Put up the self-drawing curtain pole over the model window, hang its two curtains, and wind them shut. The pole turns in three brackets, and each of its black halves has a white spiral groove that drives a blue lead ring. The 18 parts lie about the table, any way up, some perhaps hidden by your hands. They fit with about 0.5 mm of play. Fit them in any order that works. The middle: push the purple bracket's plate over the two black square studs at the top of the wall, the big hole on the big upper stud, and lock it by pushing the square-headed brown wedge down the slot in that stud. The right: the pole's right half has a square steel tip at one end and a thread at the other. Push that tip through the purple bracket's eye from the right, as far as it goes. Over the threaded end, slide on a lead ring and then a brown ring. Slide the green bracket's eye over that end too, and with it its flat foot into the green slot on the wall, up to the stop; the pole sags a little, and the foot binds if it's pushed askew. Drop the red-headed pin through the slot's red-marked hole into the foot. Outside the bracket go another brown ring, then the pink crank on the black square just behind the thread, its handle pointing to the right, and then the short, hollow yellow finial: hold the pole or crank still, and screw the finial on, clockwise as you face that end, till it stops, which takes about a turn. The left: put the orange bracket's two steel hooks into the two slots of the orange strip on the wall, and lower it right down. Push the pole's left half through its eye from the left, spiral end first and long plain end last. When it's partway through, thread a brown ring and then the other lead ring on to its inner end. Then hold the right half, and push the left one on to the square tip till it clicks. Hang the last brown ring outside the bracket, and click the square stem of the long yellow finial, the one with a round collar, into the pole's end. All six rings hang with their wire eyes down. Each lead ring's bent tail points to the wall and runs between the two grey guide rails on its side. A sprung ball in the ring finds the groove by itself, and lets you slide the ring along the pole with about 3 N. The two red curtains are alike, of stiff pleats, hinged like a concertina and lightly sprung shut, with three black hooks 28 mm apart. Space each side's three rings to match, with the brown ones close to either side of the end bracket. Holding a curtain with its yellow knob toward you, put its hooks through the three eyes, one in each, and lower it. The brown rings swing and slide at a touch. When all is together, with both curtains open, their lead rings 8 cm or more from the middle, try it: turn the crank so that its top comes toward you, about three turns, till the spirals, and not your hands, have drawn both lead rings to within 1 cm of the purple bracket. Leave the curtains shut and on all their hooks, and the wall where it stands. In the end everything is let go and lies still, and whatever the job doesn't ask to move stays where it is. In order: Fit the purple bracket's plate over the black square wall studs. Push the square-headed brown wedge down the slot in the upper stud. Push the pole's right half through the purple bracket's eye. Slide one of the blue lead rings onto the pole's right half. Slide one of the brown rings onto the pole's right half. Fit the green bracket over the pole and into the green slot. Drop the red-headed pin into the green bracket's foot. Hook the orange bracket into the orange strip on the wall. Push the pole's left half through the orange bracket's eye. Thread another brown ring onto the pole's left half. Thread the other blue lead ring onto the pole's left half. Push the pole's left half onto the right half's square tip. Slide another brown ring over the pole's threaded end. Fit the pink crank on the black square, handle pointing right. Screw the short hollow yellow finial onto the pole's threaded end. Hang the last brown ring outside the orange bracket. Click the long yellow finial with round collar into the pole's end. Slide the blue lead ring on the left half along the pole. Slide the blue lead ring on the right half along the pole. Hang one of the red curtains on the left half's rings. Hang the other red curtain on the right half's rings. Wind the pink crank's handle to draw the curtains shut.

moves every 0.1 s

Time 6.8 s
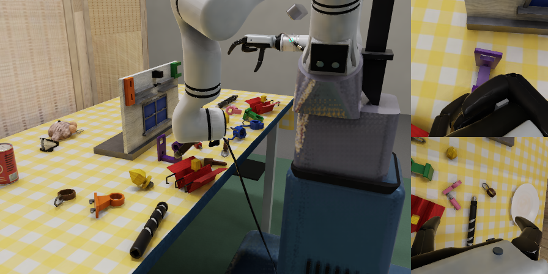C521 R534545580444582487419450530104e615477569 L482586461452587515530500595018e498495381

L501500500500500500487
L500500500500500500487
L500500500500500500487
L500496500
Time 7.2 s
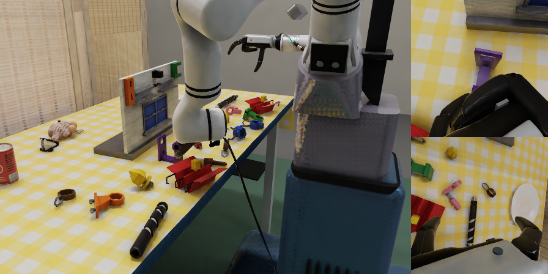C521 R534545580444582487419450530104e615477569 L483586461452587515530500595018e498495381

L500493500
L499485500
L498479500
L498475500
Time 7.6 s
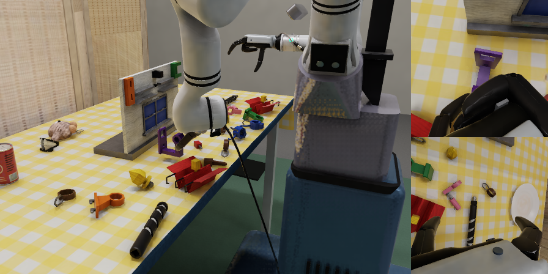C521 R534545580444582487419450530104e615477569 L483580461452587515530500595018e497490379

L498475499
L498485499
L498495500
hold
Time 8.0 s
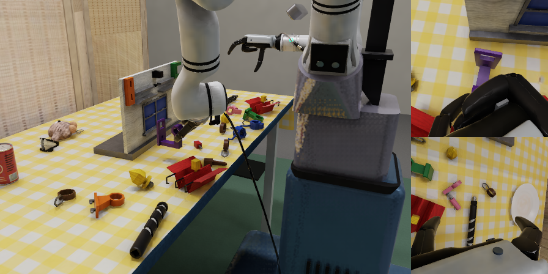C521 R534545580444582487419450530104e615477569 L483575460452587515530500595018e496485378

hold
hold
L501488516501498500490
L502477531501497500490
L505470539501497499490
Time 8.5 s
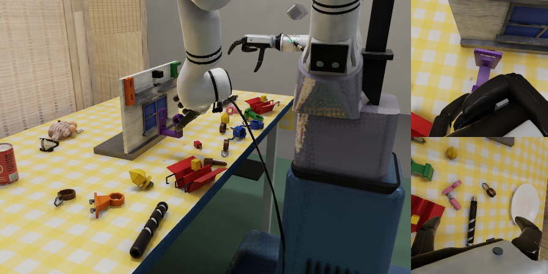C521 R534545580444582487419450530104e615477569 L483569469451586514527500596018e496484379

L505471536500497499490
L508471535500496499490
L508471535500496499490
L511471536500496496490
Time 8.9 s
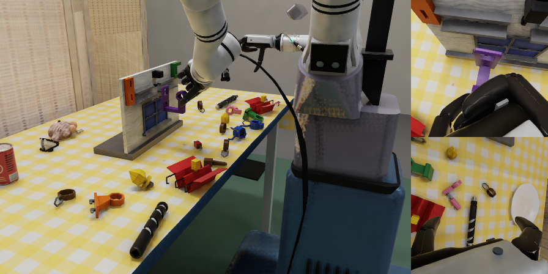C521 R534545580444582487419450530104e615477569 L485557483449586510522502597018e493482384

L508469536500495498490
L502479523501497499490
L497491511
L493498504
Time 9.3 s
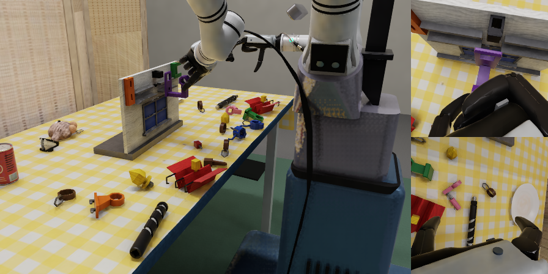C521 R534545580444582487419450530104e615477569 L485550491450586509519501598018e490477394

L493497505
L494497504500499500490
L494497504
L496498502
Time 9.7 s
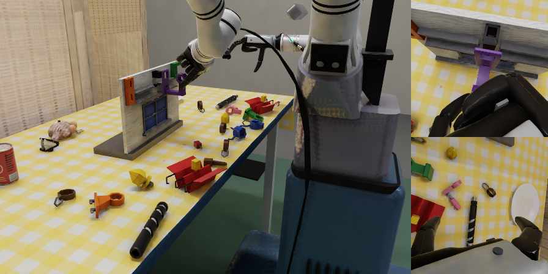C521 R534545580444582487419450530104e615477569 L484549493450586509519501598018e489475395

L497499501
hold
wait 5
L498500501
L495500502499501500490
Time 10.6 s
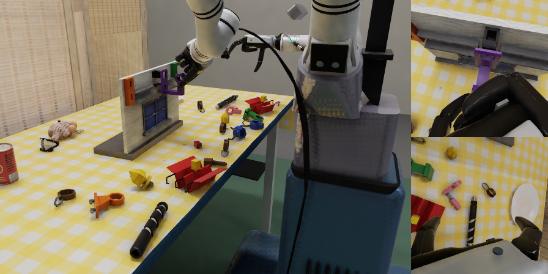C521 R534545580444582487419450530104e615477569 L483549493450586509518501598018e489475396

L494499502
L493499502
L497499502
hold
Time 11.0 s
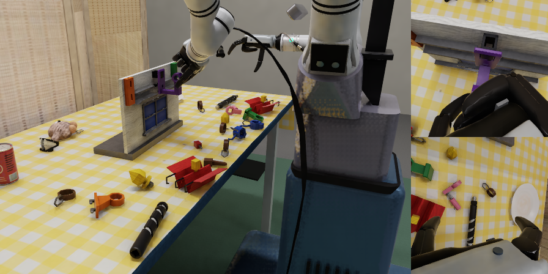C521 R534545580444582487419450530104e615477569 L481549494450586508519501598018e489474396

hold
hold
L497500502
L493500503
L492500503
